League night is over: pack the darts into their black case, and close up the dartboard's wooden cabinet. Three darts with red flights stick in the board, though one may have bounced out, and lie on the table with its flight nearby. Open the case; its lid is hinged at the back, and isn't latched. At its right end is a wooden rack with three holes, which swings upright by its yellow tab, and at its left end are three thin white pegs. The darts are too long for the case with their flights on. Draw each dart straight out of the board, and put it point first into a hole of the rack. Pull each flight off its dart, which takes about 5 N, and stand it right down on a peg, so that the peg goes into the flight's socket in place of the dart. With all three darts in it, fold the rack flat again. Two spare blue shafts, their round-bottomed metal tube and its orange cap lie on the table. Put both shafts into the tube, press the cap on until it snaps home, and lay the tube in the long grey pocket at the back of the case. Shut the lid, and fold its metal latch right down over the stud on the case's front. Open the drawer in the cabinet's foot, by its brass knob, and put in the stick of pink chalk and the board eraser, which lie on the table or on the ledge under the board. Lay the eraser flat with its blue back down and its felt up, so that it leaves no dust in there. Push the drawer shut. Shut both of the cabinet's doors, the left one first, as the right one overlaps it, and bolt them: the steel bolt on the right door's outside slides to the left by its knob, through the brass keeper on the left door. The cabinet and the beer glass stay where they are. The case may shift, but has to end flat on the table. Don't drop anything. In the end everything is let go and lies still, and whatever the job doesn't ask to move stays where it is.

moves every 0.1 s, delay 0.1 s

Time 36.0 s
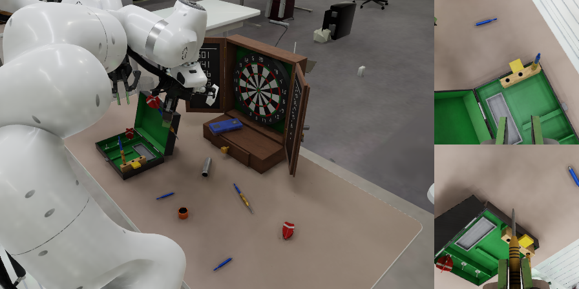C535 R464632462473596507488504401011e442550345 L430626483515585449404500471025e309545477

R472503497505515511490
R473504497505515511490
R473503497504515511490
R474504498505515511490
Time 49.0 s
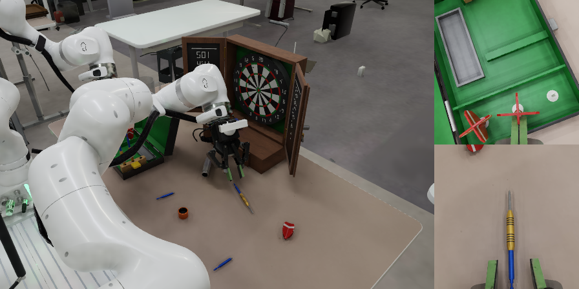C535 R517666442527571435408500462029e440593386 L412664504518584450406500466002e316544480

hold
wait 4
R505506491500501499500 L501501499500499500498
R510513482 L502502498499499500498
R509511486 L502502499
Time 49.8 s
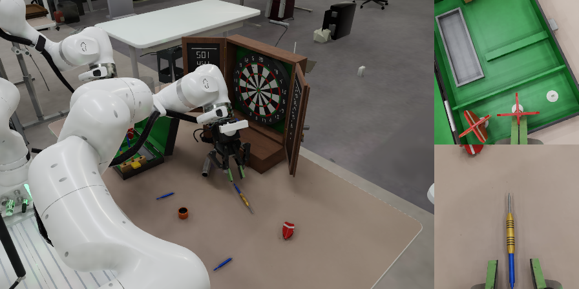C535 R518667440526571434407500463029e440593386 L412664504518584449406500465002e316544480

R505510489 L502502500
R502509491 L502503500
R505513487 L502503499499500500498
R505511491 L502505500
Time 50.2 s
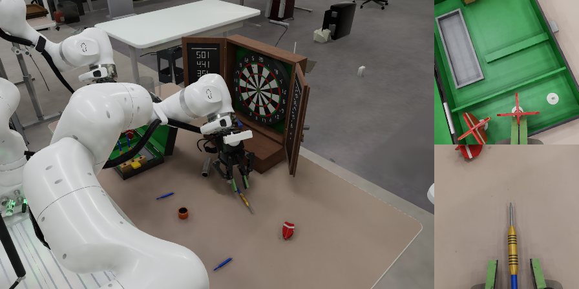C535 R520672434526570434407500463029e437593385 L412664504519584449406499465002e316544481

R503508494 L502505501
R502507495 L502504501
R502506496 L501506500
R502504497 L501508501
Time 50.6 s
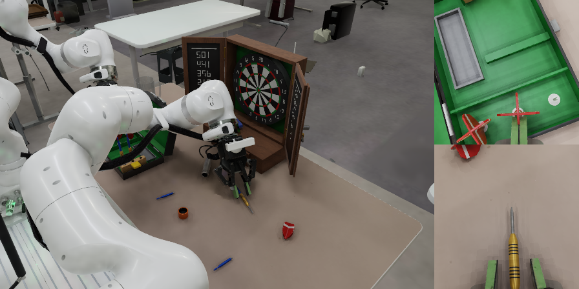C535 R522675432526571434407500463029e436593384 L412666504519584448406499465002e318543481

R501502498 L501507500
R501501499500500500472 L501507500
R500501500500500500472 L500507500
R501501500500500500474 L500507500
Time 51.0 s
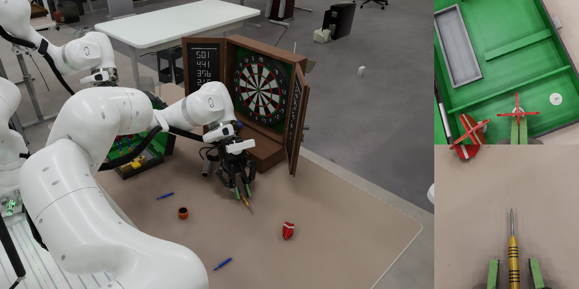C535 R522676431526571434407500463021e436593384 L412668504519584448406499465002e320543482

R501501500500500500484 L500505500
R501501501500500500491 L500503500
R501501501500500500491 L500502500
R500501500500500500491
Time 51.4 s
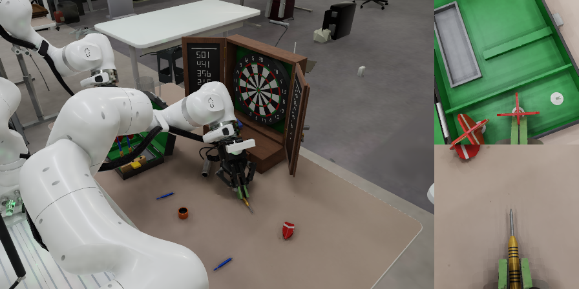C535 R522676431526570434407500463010e436593384 L412669504519584448406499465002e321543482

hold
hold
hold
hold
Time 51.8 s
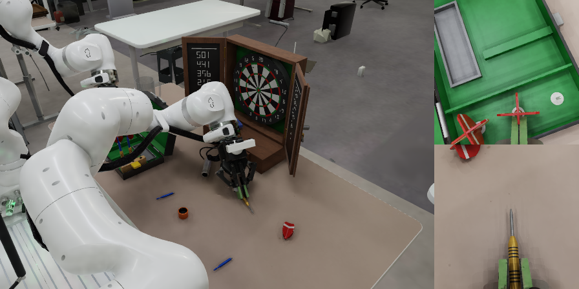C535 R522676431526570434407500463010e436594384 L412669504519584448406499465002e321543482

hold
hold
R500486500 L500500500500500500514
R500471499 L500500500500500500513
R495459499501499502491 L501500500500500500511
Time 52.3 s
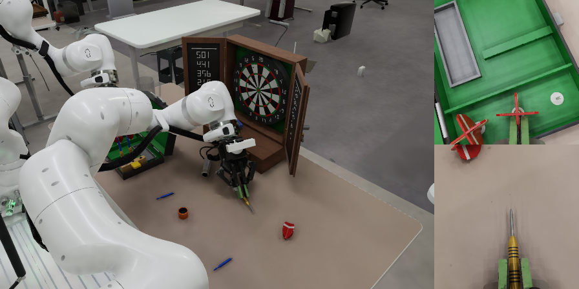C535 R522673431527571434407501463010e435593384 L412669504519584448406499465009e321543482

R490458499502498504491
R490462497503498503491
R486467499506496507491 L499488504
R480472503509493512491 L498477508
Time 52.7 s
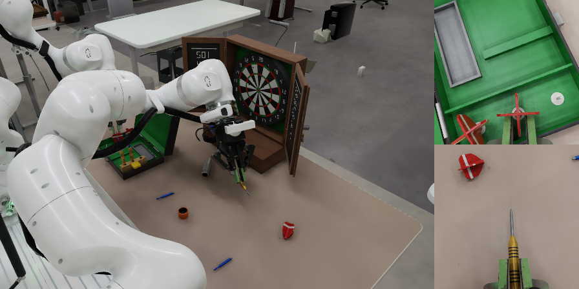C535 R518659432524575439408497460010e434583378 L412669504519584448406499465015e320543482

R477475505511492513491 L500465505500500500509
R478478505511492512491 L503464500500501501509
R479483505509493511491 L511469491501501501506
R482485504508494510491 L516473487501501501500
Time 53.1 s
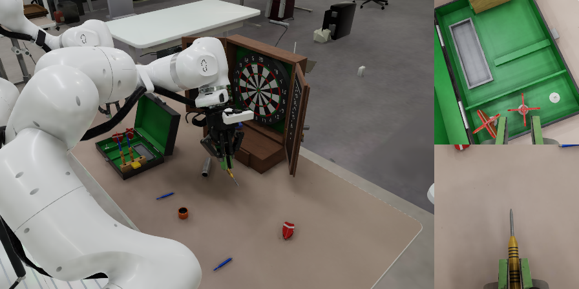C535 R508650435515587454415487448010e434571368 L414656505519583448406500466025e314544480

R486487504507495508491 L517477484
R485488505507495508491e501486484 L517476485500501500500
R482488505507494509491 L517475486501502500500
R484488505507494508491 L516475485
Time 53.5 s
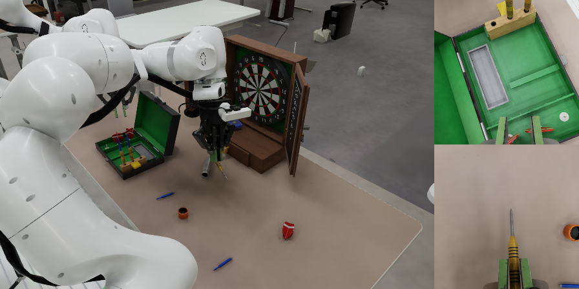C535 R501645437507593465422483440010e435563361 L421646499517584449405500468025e313544479

R484489505507495508491 L517475485
R482489505507495509491 L517475485500501500500
R483490505507495509491 L516475485
R484490505507495509491 L517475485501501500500
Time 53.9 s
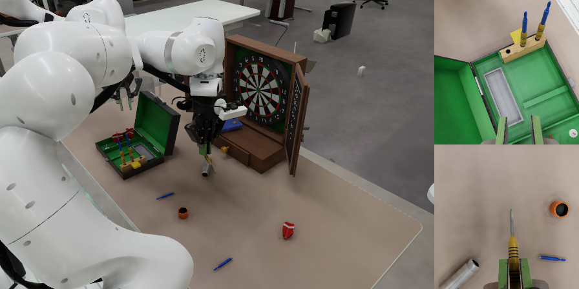C535 R493641440497597475430480432010e437558355 L429636493516584449405500470025e313544479

R483491506507494509491 L518475486501502500500
R483491506507494508491 L517476486
R479490508509494510491 L509488493
R475490510510493512491 L501498499
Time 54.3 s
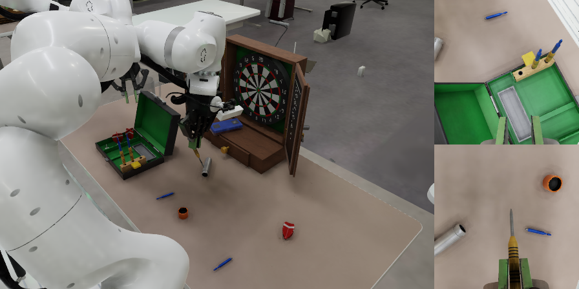C535 R485638444485598486439480424010e440553349 L436626487515585449404500472025e315544479

R474489511511492514491 L498501501
R474490511511491513491
R473492511511492513491
R473494512510492513491
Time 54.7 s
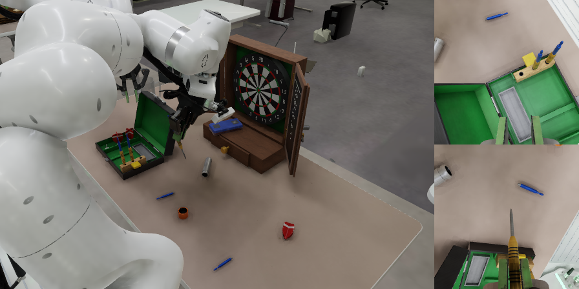C535 R473634449467594499453483414010e446548343 L436626487515585449404500472025e316543479

R474495513510492513491
R474496514511492513491
R474499515511492513491
R473501515511491513491
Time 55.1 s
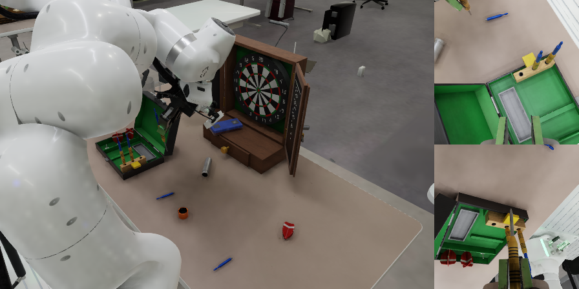C535 R461633455449586509466489407010e454545341 L436626487515585449404500472025e316543479

R476505517511491514491
R476508518511492514491
R480516516507495508491
R483518513502497503491
